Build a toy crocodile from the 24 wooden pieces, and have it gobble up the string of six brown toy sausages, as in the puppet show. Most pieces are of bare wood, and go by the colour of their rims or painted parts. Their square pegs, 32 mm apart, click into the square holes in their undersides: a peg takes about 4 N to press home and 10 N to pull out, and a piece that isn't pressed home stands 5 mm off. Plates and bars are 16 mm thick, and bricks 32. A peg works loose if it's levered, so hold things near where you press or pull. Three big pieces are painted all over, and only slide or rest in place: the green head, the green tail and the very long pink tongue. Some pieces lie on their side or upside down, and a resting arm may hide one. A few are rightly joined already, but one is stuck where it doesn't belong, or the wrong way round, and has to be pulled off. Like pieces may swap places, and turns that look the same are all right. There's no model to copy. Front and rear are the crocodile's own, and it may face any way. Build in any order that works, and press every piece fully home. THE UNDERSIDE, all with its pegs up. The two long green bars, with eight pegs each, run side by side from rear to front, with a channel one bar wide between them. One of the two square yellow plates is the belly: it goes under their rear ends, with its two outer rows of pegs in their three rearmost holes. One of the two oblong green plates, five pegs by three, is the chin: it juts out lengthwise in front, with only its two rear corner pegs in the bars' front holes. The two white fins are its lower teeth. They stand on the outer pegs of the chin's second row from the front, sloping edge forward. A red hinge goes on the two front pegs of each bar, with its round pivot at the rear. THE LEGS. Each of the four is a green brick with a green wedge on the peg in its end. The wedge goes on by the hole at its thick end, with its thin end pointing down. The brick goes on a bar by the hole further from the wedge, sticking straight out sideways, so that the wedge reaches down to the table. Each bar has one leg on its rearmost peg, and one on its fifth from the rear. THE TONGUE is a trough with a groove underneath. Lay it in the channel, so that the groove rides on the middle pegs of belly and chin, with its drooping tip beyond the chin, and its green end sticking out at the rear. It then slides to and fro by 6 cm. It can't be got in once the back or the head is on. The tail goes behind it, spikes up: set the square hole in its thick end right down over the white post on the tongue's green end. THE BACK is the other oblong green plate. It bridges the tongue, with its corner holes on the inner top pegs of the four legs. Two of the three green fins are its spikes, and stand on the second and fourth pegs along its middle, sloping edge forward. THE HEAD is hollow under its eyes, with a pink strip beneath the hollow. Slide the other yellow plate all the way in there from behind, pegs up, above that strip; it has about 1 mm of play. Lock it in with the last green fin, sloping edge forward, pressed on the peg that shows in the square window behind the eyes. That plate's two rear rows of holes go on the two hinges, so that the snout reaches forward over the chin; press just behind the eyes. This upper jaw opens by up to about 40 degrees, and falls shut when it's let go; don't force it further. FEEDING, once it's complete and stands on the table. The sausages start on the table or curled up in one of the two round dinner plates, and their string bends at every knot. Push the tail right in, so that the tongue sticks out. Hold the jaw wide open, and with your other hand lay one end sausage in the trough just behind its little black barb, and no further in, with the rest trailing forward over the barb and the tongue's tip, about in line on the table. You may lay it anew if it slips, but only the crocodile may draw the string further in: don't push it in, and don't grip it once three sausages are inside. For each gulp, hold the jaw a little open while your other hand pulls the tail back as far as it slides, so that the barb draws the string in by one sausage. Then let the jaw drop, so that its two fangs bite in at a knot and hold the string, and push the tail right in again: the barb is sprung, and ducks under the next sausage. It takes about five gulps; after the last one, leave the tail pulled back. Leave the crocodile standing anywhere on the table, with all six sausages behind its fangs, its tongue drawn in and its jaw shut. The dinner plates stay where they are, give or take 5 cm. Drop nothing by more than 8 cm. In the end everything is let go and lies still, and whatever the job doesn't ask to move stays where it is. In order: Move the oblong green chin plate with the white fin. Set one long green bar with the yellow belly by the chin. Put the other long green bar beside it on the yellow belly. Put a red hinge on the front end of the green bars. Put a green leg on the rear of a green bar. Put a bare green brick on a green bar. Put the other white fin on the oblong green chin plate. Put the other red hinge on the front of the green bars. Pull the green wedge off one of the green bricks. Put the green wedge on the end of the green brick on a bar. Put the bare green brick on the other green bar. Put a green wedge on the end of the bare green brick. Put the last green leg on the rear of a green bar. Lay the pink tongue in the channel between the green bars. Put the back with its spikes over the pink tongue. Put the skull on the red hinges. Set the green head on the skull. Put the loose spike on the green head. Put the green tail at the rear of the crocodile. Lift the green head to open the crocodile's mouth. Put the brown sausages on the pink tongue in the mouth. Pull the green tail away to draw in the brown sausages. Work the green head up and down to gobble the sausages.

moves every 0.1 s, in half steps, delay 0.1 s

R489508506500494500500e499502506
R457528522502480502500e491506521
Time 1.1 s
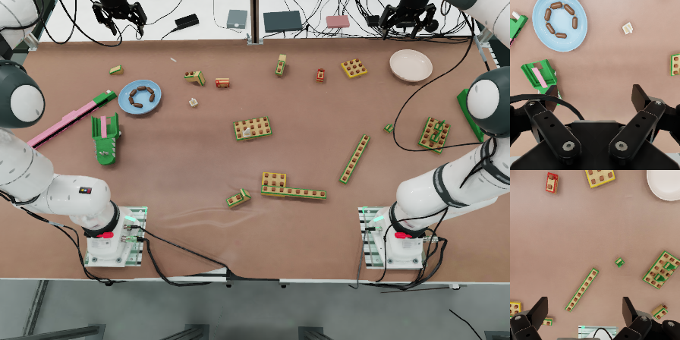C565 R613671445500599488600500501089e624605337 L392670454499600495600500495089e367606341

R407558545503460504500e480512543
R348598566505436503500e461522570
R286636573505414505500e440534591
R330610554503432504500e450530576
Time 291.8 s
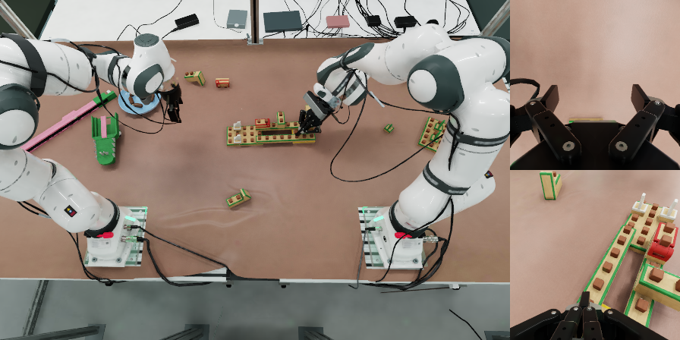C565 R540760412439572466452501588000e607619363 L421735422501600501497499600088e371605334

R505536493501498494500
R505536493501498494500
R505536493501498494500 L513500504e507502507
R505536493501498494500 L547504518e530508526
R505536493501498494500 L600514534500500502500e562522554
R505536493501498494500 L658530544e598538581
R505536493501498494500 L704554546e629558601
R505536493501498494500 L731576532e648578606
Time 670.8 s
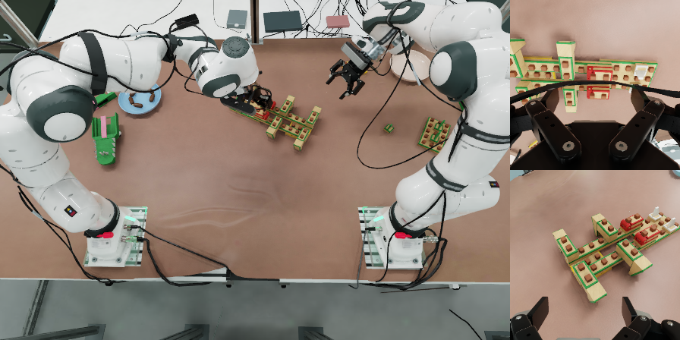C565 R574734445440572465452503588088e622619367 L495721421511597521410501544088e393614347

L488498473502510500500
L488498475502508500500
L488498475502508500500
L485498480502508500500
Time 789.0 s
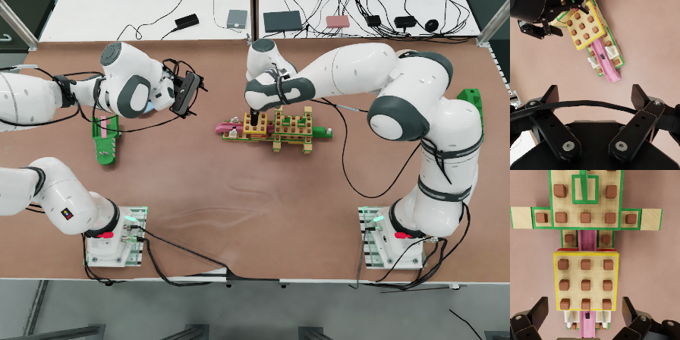C565 R495739423492600499493498400088e583623351 L450704411544586524454545424088e352604311

R515410504
R517452506503502493500
R515490508503502492500
R515512508503502492500
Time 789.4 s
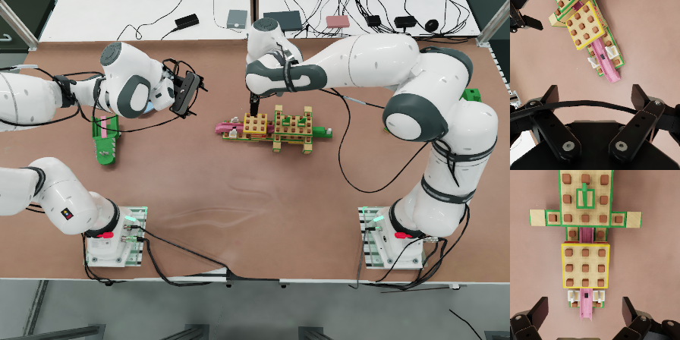C565 R495726422490599498493497400088e587619349 L450704411544586524454545424088e352604311

R515516508503502492500
R514516510503502492500
R511514508503502492500
R505510507503502493500
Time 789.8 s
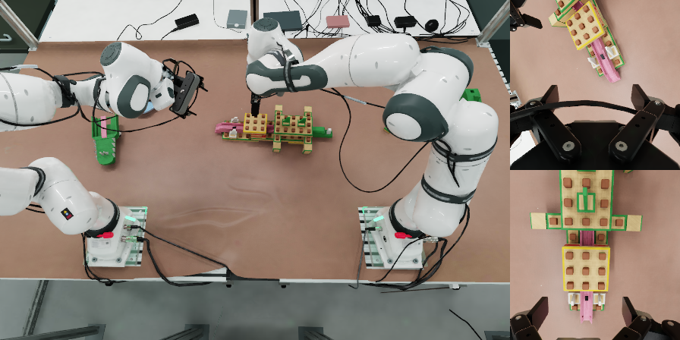C565 R497727423493600498493498400088e587619349 L450704411544586524454545424088e352604311

R499504504
R496500503
R494496503
R497496505
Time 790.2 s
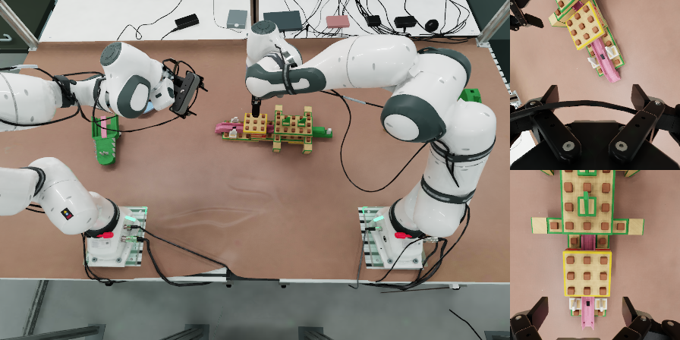C565 R497728423494600499493499400088e586620349 L450704411544586524454545424088e352604311

R499498504
hold
hold
hold
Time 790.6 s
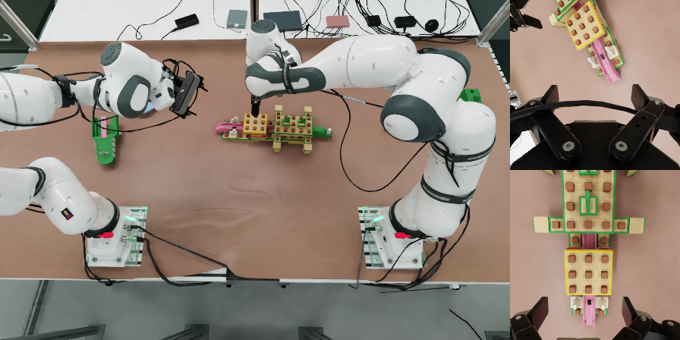C565 R497728423494600500492499400088e586620349 L450704411544586524454545424088e352604311

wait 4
L494502503498498502500e502500498
L483508508496490503500e504500499
L465518521490480503500e510498501
L442530532486468504500e514498502
L420542546480456505500e521498505
L398552553477446505500e528496510
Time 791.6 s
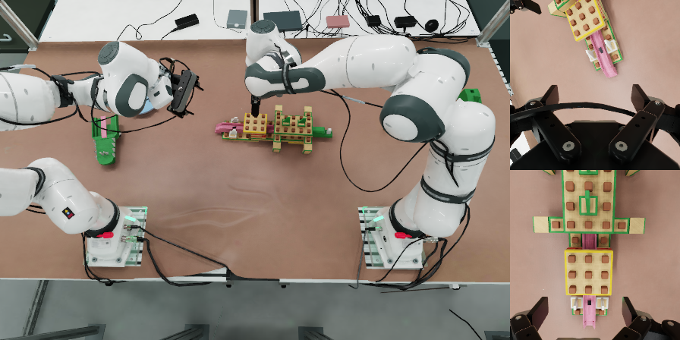C565 R497728423494600500492499400088e586620349 L443706414541588525465541416088e353604311

L381564557473436508500e533496518
L365572560469428508500e538494525
L352578555467420507500e541494531
L340582551465412507500e540494537
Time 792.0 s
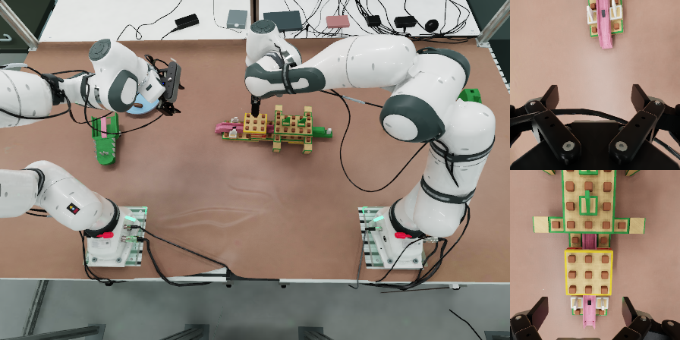C565 R497728423494600500492499400088e586620349 L423715422531592525497527404088e356604311

L328584541465406507500e538496541
L320584528463402507500e533496546
L316582514463400507500e529498548
L316582500465398507500e523498549
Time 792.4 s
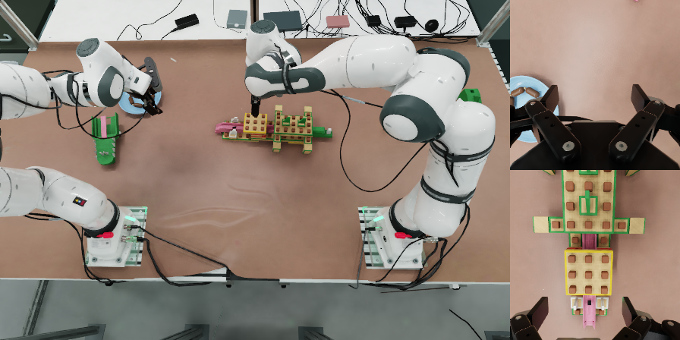C565 R497728423494600500492499400088e586620349 L396726427517597519545509411088e360603315

L318578487467398507500e518500552
L325576474467398507500e512500553
L333572461469402506500e505500552
L346568453469406506500e501502550
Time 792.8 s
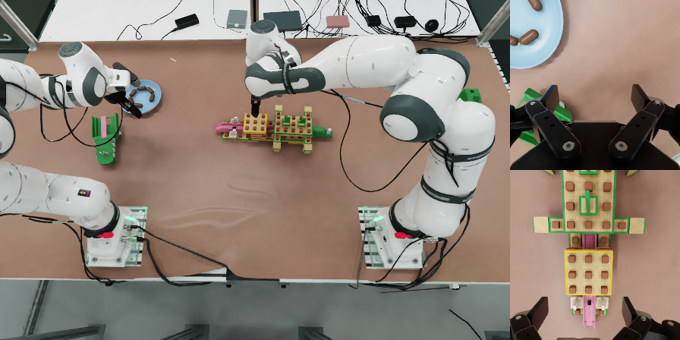C565 R497728423494600500492499400088e586620349 L368737423507599509584498446088e362603320

L359562447471410508500e497502549
L375556443473418508500e494502545
L391550443477426507500e492504542
L410542446479436507500e491504536
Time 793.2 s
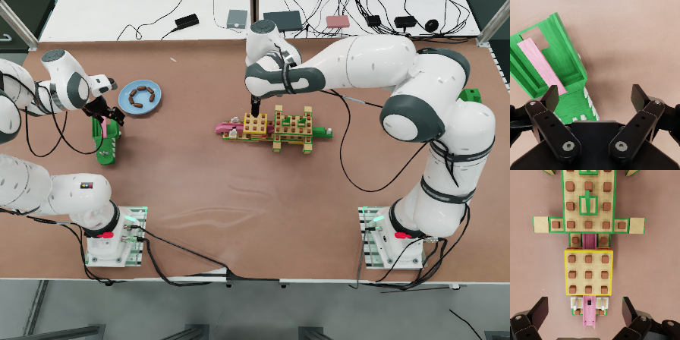C565 R497728423494600500492499400088e586620349 L347745414503600498599496489088e361603325

L426536452483448506500e490504532
L444528463485460506500e490504528
L464522475489474506500e493502523
L480514487492486503500e495502519
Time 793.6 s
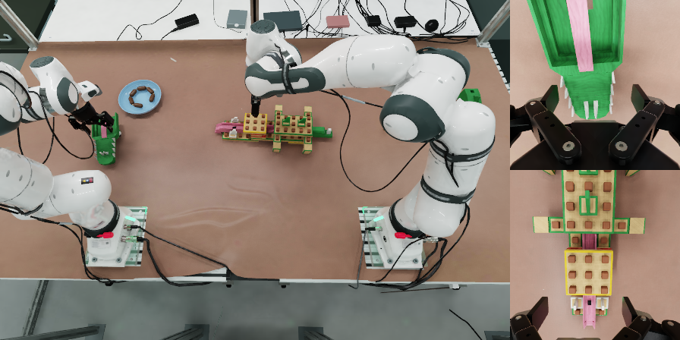C565 R497728423494600499492499400088e586620349 L337748407503600491599499514088e360603327

L491510495494492503500
L494508499
L496508499
L494508499
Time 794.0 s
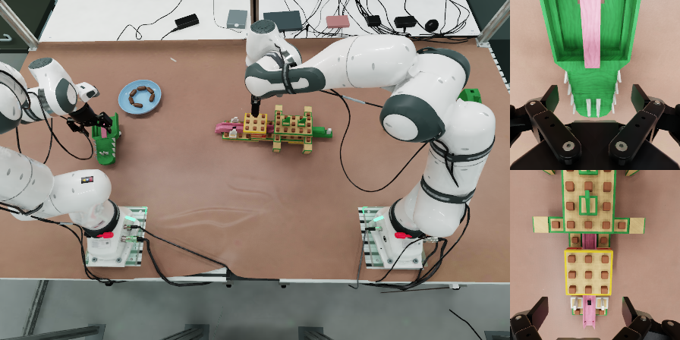C565 R497728423494600499492499400088e586620349 L337749407502600491599499517088e360603328

L494508499
L494508501
L496506503
L497502505
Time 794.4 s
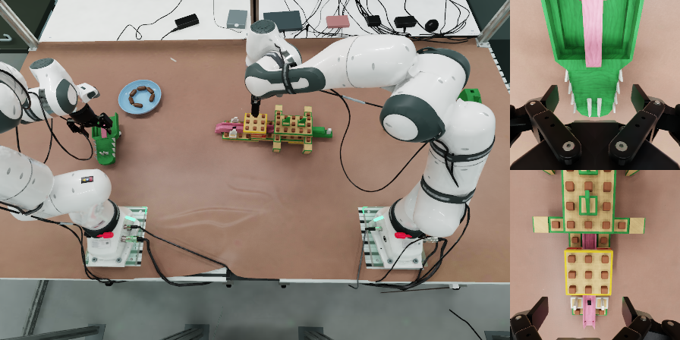C565 R497728423494600499492499400088e586620349 L336750406502599489599500517088e360603329

L497500507
L497498507
L499498504
hold
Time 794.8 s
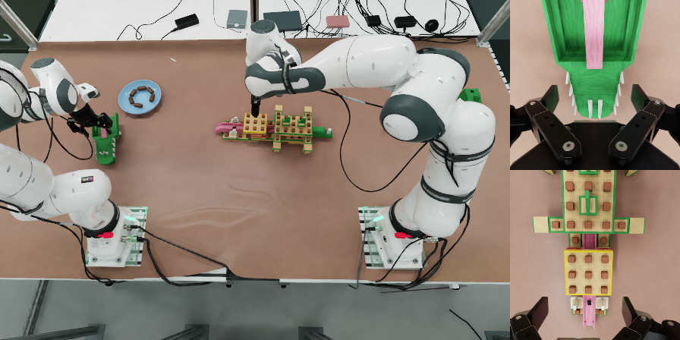C565 R497728423494600499492499400088e586620349 L336750407502599489599500517088e360604330

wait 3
L501522496
L501544494
L501564492
L501578492
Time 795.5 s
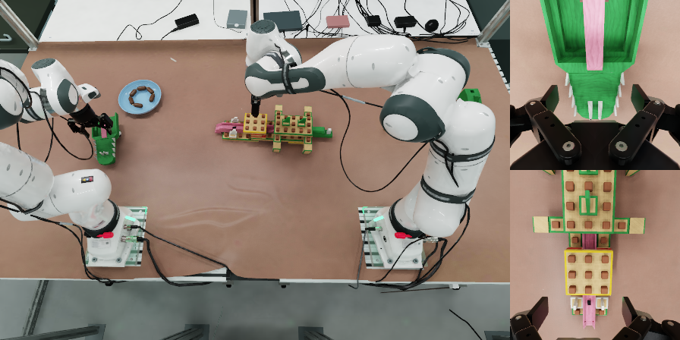C565 R497728423494600499492499400088e586620349 L336753407502599488599500517088e359604333

L503572490
L501562492
L501538494
L499520496
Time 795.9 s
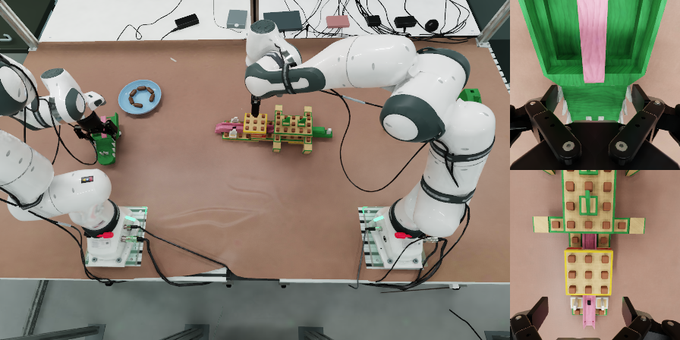C565 R497728423494600499493499400088e586620349 L336763405502599487599500517088e357606341

L500506498
hold
hold
hold
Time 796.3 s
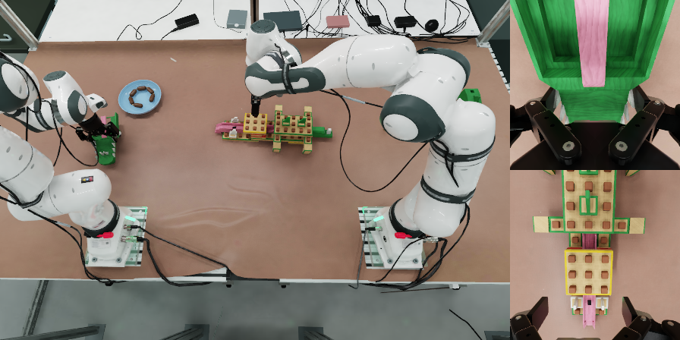C565 R496728423494600500493499400088e586620349 L336764405502599487599500517088e356607343

L500498498504500501460
L499498496502500500460
L501498494502502500460
L501496494502502500460
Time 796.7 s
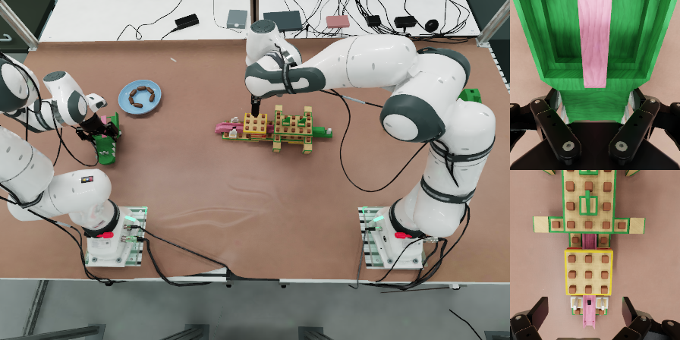C565 R497728423494600499493499400088e586620349 L336764406502599489599500517082e356607343

L501496494502502500460
L501496494502502500460
L501496494
L501496494
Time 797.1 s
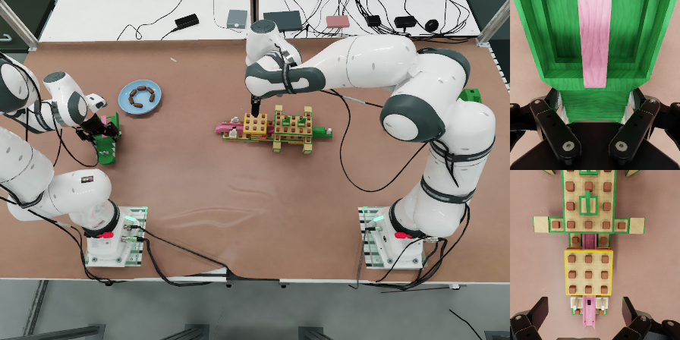C565 R497728423494600499493499400088e586620349 L336764406501599490599500517082e356606342

L501496496
L500496498
L498488500
L498478502
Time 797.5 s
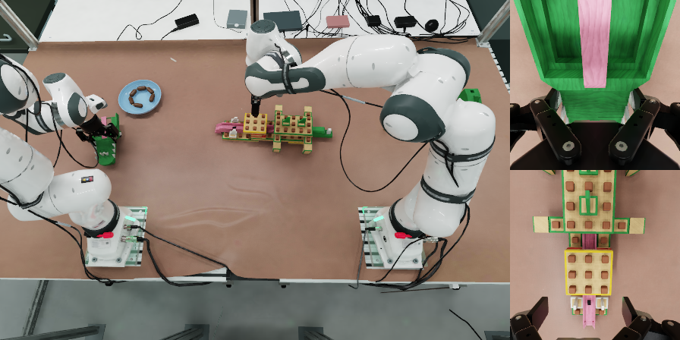C565 R497728423494600499493499400088e586620349 L337764405502599490599500516082e356606341

L499450504
L499422506
L497392508
L497372510
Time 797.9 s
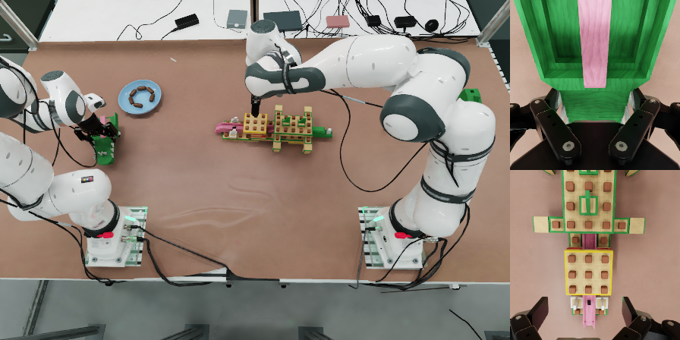C565 R497728423494600499493499400088e586620349 L337758404502599488599500516082e358605335

L498398512
L498430512
L498466512
L499488510
